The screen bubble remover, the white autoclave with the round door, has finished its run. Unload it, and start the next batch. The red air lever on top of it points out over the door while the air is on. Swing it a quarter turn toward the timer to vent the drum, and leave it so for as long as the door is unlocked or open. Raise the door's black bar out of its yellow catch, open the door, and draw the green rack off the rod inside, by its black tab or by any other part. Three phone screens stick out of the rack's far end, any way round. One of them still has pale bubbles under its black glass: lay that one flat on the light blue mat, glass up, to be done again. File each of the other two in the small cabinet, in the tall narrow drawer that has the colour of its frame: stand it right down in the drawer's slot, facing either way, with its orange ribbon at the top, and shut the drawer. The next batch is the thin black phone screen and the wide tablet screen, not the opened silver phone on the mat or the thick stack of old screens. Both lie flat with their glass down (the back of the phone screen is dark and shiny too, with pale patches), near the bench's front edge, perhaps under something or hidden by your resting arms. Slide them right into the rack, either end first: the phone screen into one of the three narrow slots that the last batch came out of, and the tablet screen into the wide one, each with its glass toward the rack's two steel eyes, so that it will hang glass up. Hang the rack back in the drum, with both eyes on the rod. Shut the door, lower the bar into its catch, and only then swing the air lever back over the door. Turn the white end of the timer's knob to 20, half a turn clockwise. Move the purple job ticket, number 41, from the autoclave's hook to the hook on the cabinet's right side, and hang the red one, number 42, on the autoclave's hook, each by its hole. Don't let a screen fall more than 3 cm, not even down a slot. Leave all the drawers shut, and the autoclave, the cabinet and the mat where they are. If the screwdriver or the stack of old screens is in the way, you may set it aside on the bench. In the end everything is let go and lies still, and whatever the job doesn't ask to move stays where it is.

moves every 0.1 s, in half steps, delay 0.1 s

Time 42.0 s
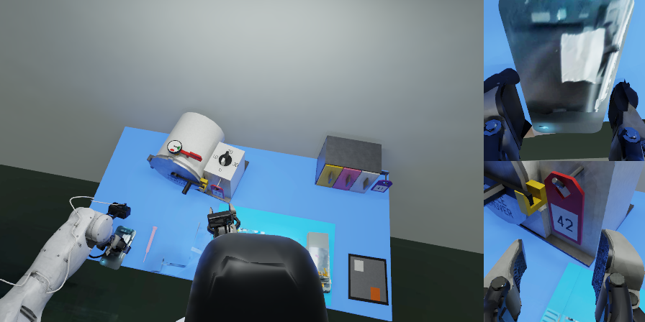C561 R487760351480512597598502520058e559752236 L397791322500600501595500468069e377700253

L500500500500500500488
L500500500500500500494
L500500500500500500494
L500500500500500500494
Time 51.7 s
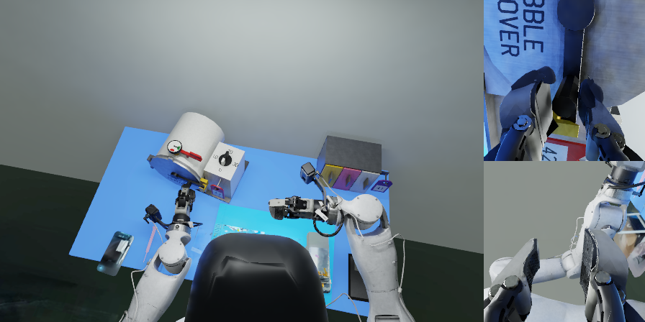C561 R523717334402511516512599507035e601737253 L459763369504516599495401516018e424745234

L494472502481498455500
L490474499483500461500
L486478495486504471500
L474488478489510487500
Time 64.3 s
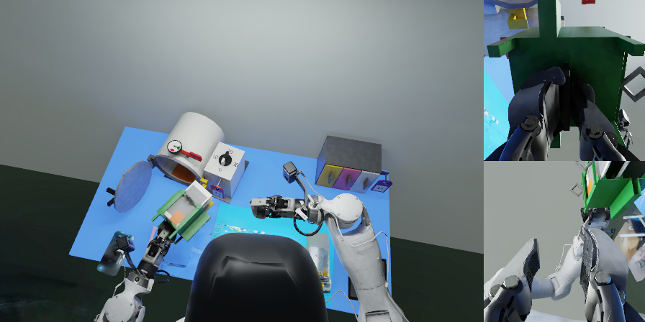C561 R511717335402511516512599507035e597738256 L454744327542490590497400491005e410727197

L585430484499532490496e489504517
L566444493499524492496
L550458496500520494496
L526482498498510496496
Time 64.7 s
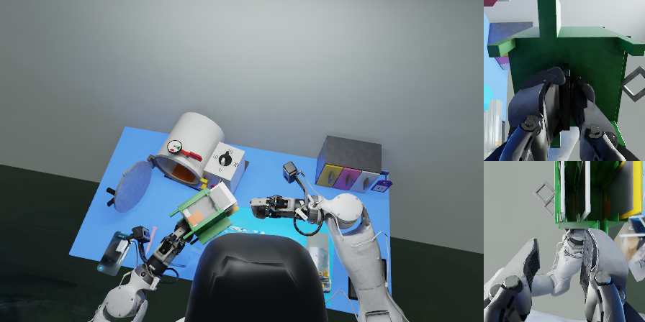C561 R511717335402511516512599507035e597738256 L468731324559487579489401492005e407726200

L508492499
hold
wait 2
R495520484
R488540469
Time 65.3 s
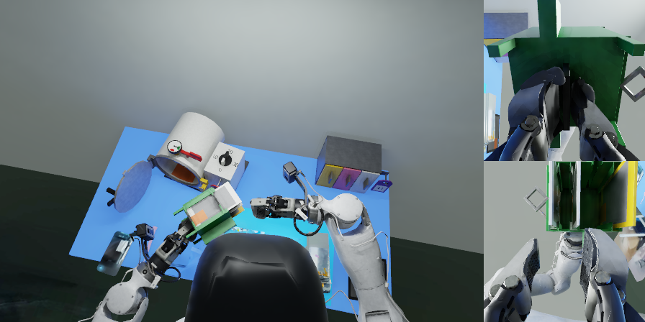C561 R511718334402511516512599507035e597739255 L471729324561486578488401492005e406727201

R475556456
R466560452
R457542463
R450522478
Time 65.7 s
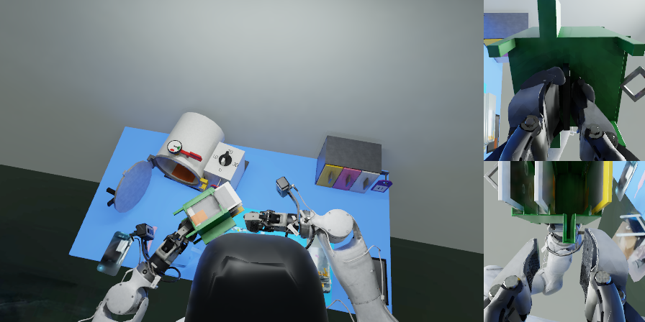C561 R505727327402511517512599507035e596742248 L470729324561486578488401493005e406727201

R451508486
R453506489
R473504494
R492500497
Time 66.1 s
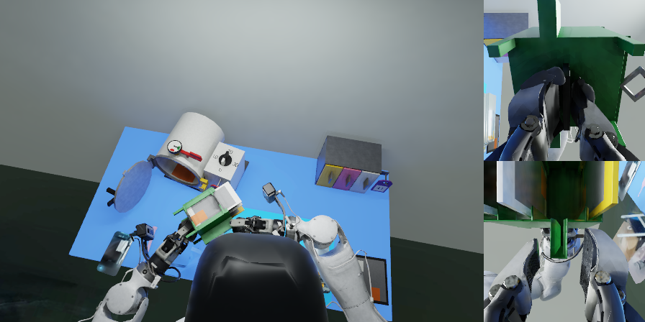C561 R496730324402511516512599507035e592744247 L470730324561487578488401493005e406727201

hold
hold
R502500500500500500465
R502500500500500500465
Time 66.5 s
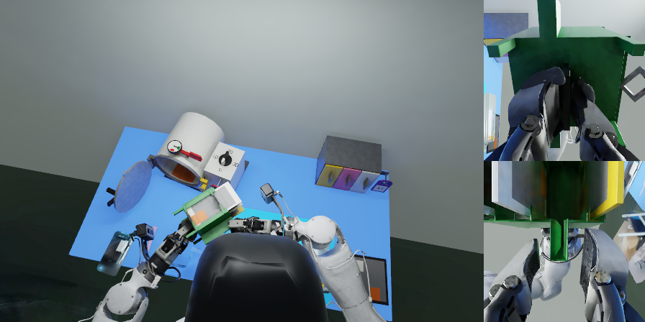C561 R496730324402511516512599507028e592744247 L470730324561487578488401493005e406727201

R500500502500500500479
R500500502500500500487
R502500500500500500487
R502500500500500500487
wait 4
L500500500500500500526
L500500500500500500526
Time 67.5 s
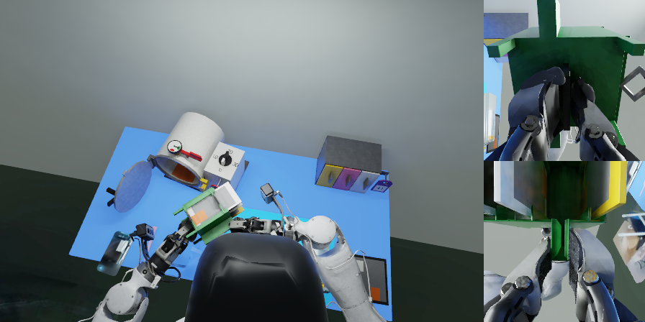C561 R496730324402511516512599507014e592744247 L470729324561486578488401493007e406727201

L500502500500500500520
hold
hold
hold
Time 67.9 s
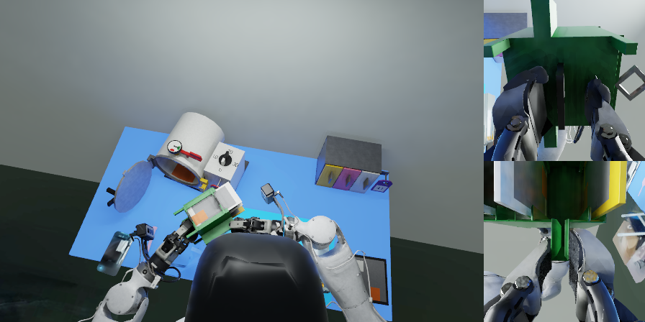C561 R496730324402511516512599507014e592744247 L471729324561486578487401492029e406726201

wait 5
L484504479
L469508458
L452510447503502508500
L444506446507506516500
R504506504512494493490 L454494475518514531500
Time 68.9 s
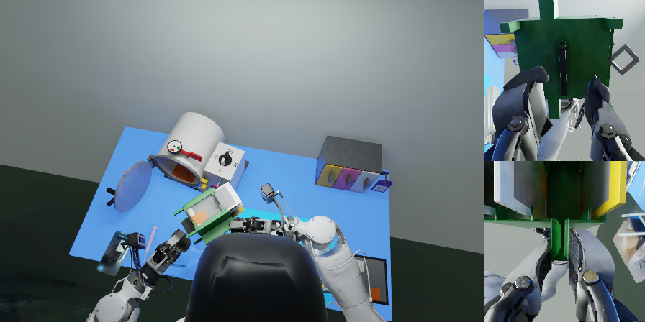C561 R496730324402511516512599507014e592744247 L464730316563486576490401490029e403720196

R509512507521488488490 L466486506527522542500
R515524515531480482490 L476476528533526546500
R519530517538476475490 L480474534535526544500
R524534522544474473490 L487472537535526544500e458504577
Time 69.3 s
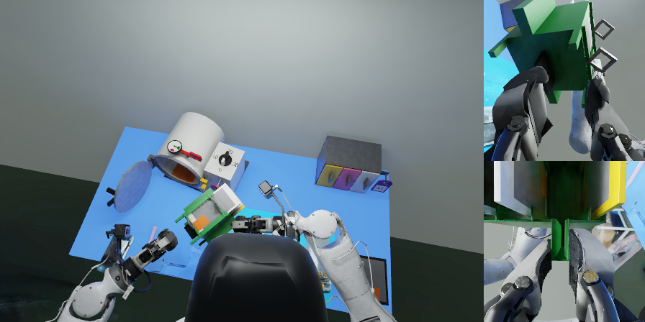C561 R498733325402518508519595526014e594741253 L458728316577492563513405471029e393716202

R524532522546472473490 L489474539533528544500e458500581
R526534524546472471490 L491472539533528544500
R526532524546472471490 L493476539533526546500
R524532524546472473490e522452549 L495478536531526546500
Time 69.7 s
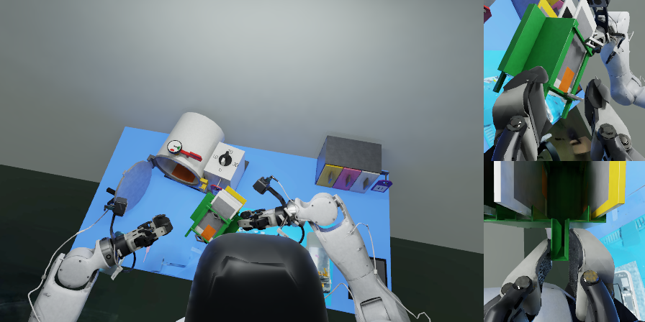C561 R503741329408539495527571565014e597733265 L456723324590508544534426443029e384713220

R524532522546472473490e525448544 L497480534529526546500
R528534524546472471490 L496480532530526548500
R526532522546472471490 L496482530528526548500
R524530522546472473490 L496482528526526550500
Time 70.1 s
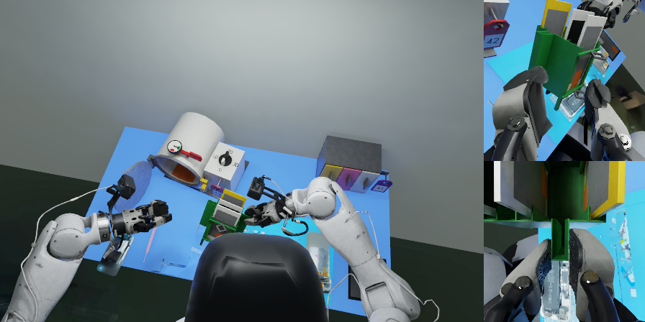C561 R508747333418556493522543587014e599726272 L455721329591528531542449425029e378706234

R522530520544472475490e518462523 L496484526524524550500
R521530518542474475490e521460518 L494482525524524550500e497468570
R525528518540476475490 L494482525524526550500e509486574
R513534511527482484490 L498480524521524547500
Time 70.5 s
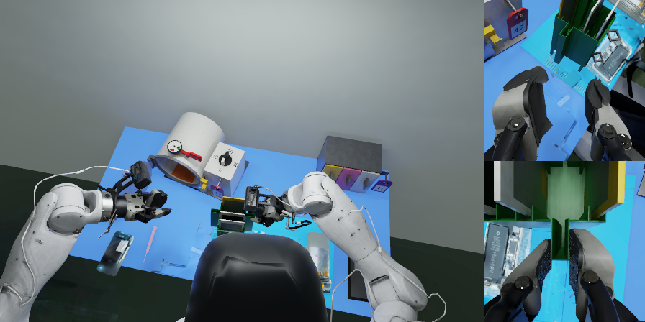C561 R514755337433574500506506600014e601721275 L452719335578559521539481410029e376697250

R504544506514490493490 L500480522519522543500
R500542500e504500496 L501482516514518533500
R500534496e508496497 L503486512512512523500e505472536
R502516500 L501492508507506512500e497472514
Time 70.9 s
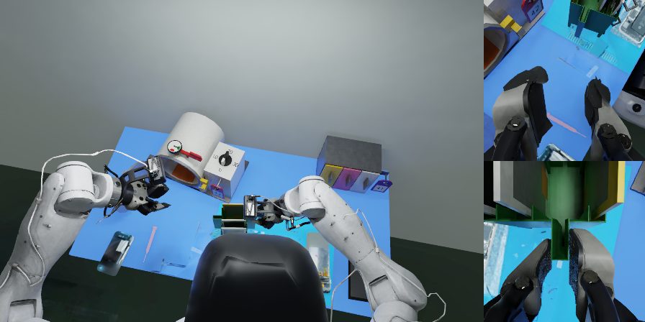C561 R514761338435576501501499600014e601721275 L452717338565574519531497405029e378697261

R502506502 L496496502502502506500
hold
hold
hold
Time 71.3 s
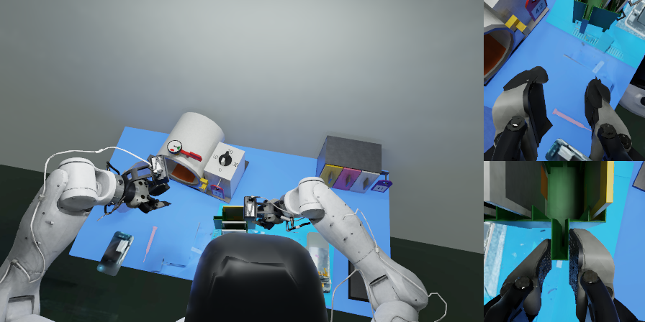C561 R514762338435576501501500600014e602720275 L452716338562576519529501404029e378694262

hold
hold
hold
R502502500500502500517
R500500500500502500517
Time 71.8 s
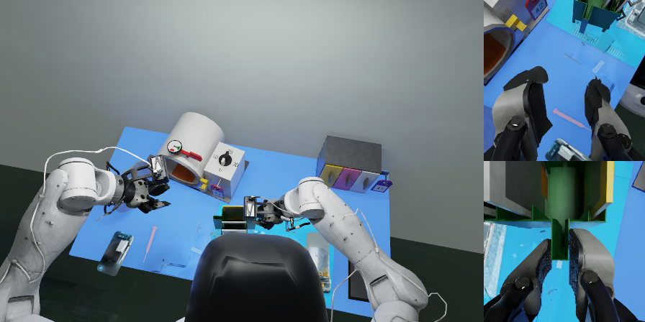C561 R514762338435576502502500600015e602720275 L452716338562576519529501404029e378694262

R500502498500500500514
hold
R502504498
R502504498
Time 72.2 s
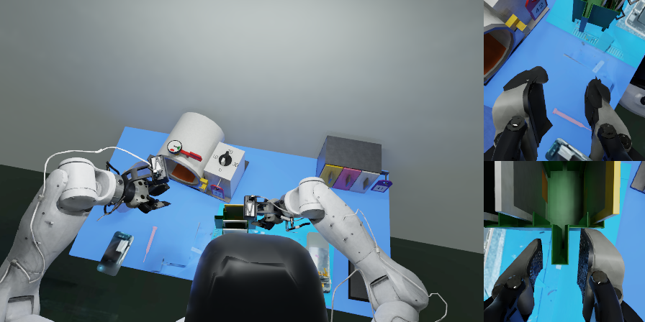C561 R514762338434575502502499600030e602720275 L452716338562576519529501404029e378694262

R502504498
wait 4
R508474501 L522510494502506498487
R514448501 L541518487506512496487
R548454521510520503500 L572534477510520493491
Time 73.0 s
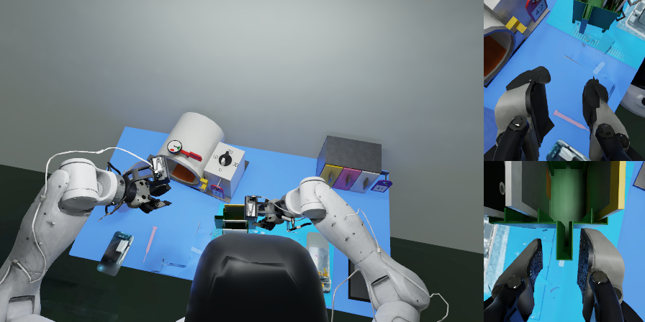C561 R515760337435576501502500600030e604720274 L454717338563575519527502404022e378695263

R581476534517540507500 L590542473511524491500e515528511
R607506534517552509500 L606548472510524493500e526538524
R609518534519554511500 L606554474508520499500
R610522530519554511500 L615552480500516506500
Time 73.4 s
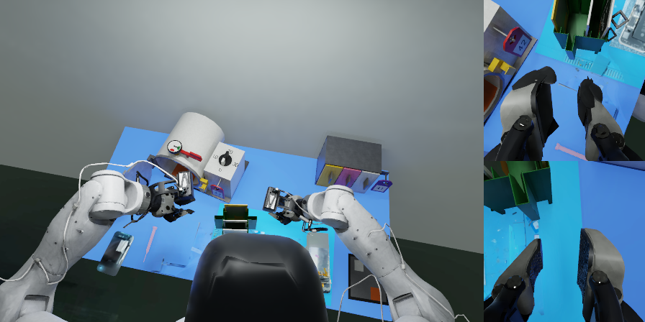C561 R531755345435570530532489594030e615718262 L471726335567572516514509401017e383701267

R610518528517554513500 L613554486493516517500
R612512524517556513500 L604546494490516523500
R614512524515556511500 L594540499488514525500e583486594
R614508520513556511500 L572530501489510521500e562470576
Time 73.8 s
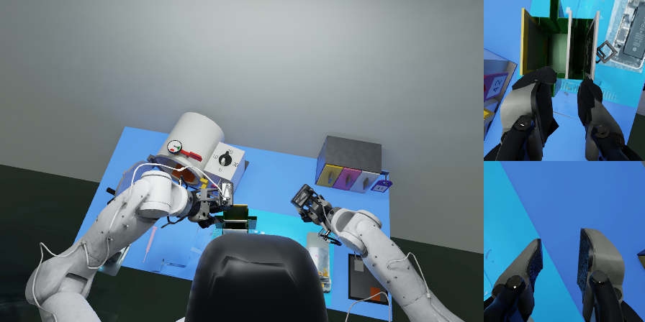C561 R557757354452556567572482567030e625715243 L494738332557582503502503400017e399709282

R616502518513556513500 L550524502493508519500
R615502516513556513500 L526512502497504508500
R617504513511556513500 L512502499e499472514
R617508513509556515500 Le485462509
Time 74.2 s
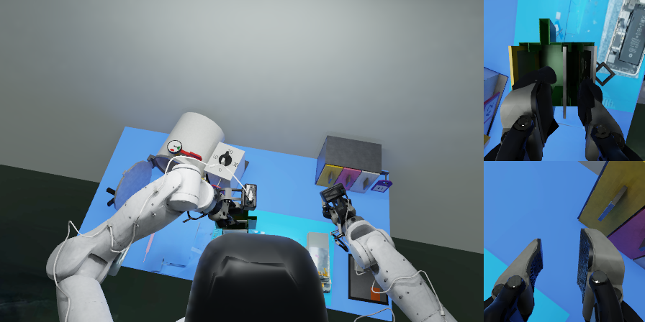C561 R582756359479545587594485530030e628713234 L501741332552586498498499400017e406704291

R621510515509556515500e486530475 L496500504
R615516516509552515500e477544482
R607520514511550517500
R583518512507538514500 Le490470507
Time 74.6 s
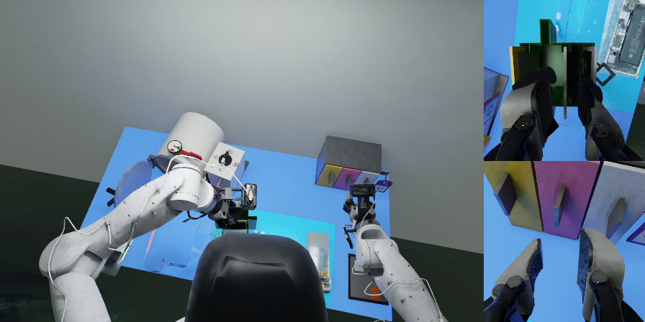C561 R603758362506538592600494496030e626716231 L500741332551586499498500400017e405700292

R561514508505528510500 Le488464507
R532504506504514504500 L494502504
R510502503
hold
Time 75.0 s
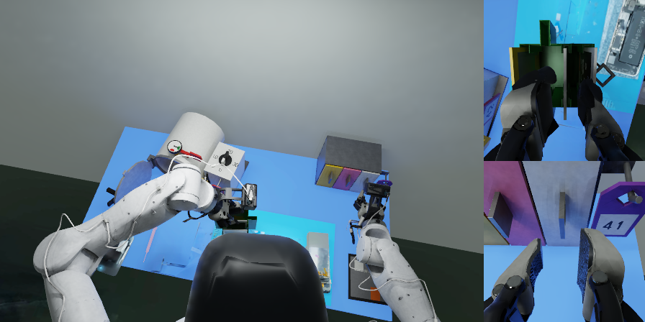C561 R613760363519536591598499480030e623721231 L501741332551586499498500400017e403696293

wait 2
R506508522
R509518541
R511522547
R509520545
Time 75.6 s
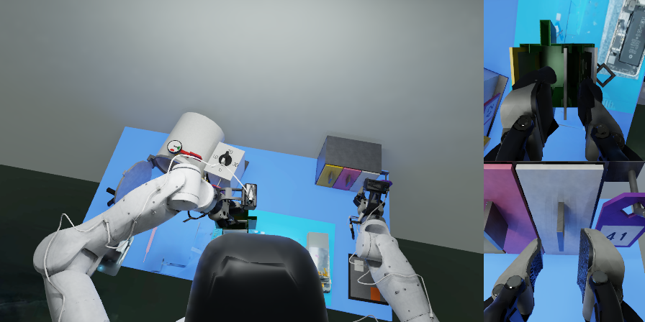C561 R614762369519536592598499480030e621724234 L501741332551586499498500400017e403696293

R506512526
R503506508
hold
hold
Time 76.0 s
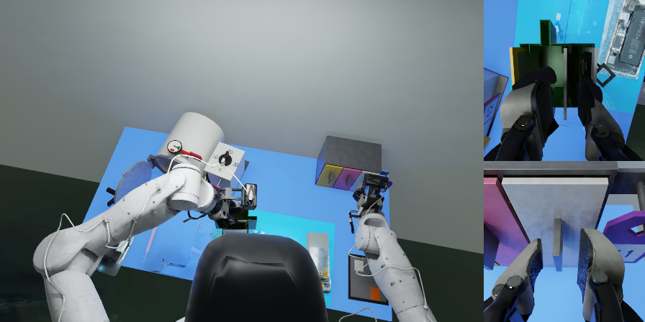C561 R615764373519535592598500480030e618726239 L501741333551586499498500400017e403696293

hold
R498502500498500500494
R498500500498500500494
R500500500500500500488
R500500500500500500488
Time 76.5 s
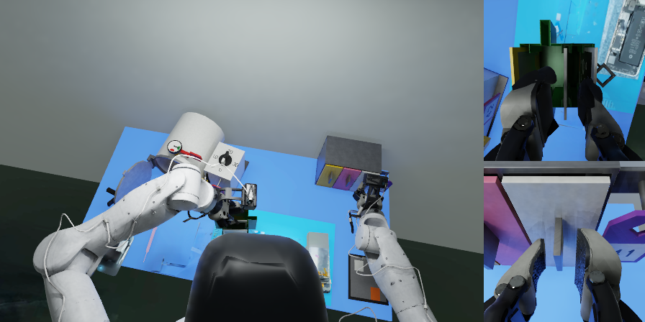C561 R615764373519536591598500480023e618726239 L501741333551586499498500400017e403696293

R500500500500500500489
R500500500500500500491
R500500500500500500493
R500500500500500500495
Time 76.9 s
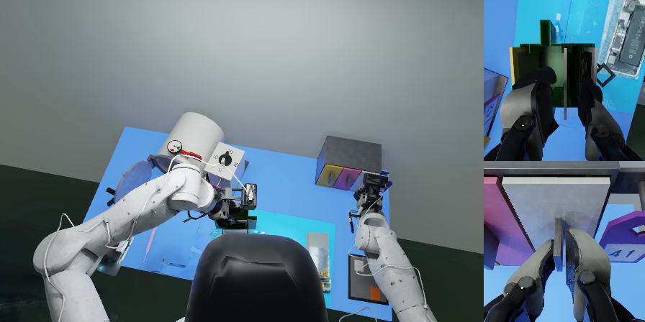C561 R615764373519536591598500480007e618726239 L501741333551586499498500400017e403696293

R502500498500502500495
R502500498500502500495
hold
R502500500500500500504
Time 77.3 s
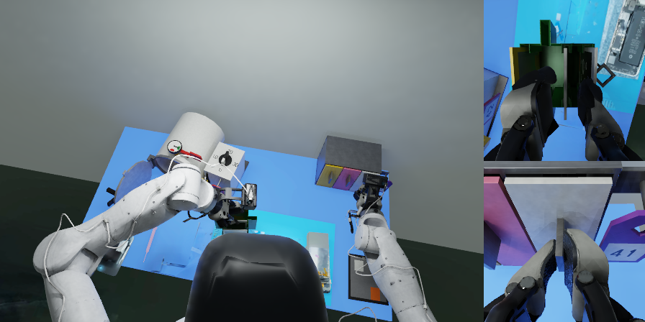C561 R615764373519536591598500480005e618726238 L501741333551586499498500400017e403696293

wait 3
R496500476
R493500454
R487500435
R484500423
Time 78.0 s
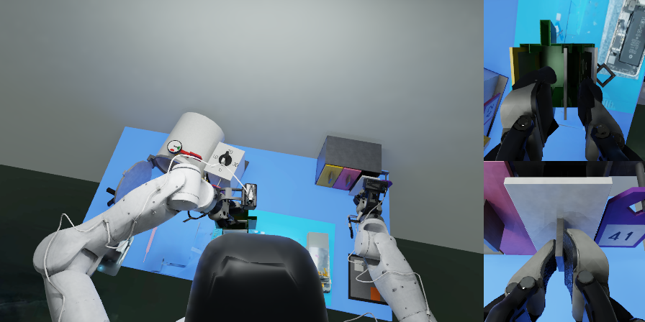C561 R614764367519536591598500480005e620724234 L501741333551586499498500400017e403696293

R484502419
R484502419
R487502433
R490502445
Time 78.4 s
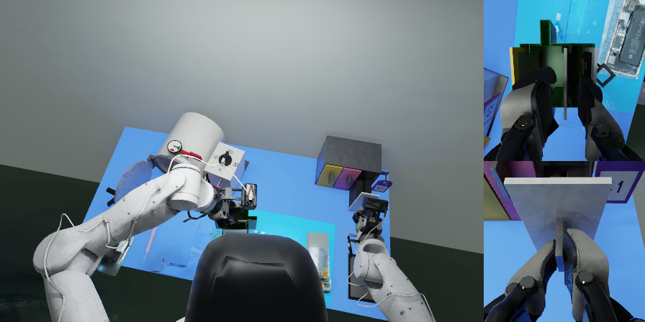C561 R611764352519536591598500480005e624718223 L501741333551586499498500400017e403696293

R494502470e500494474
R497502490e495504488
R500500498
hold
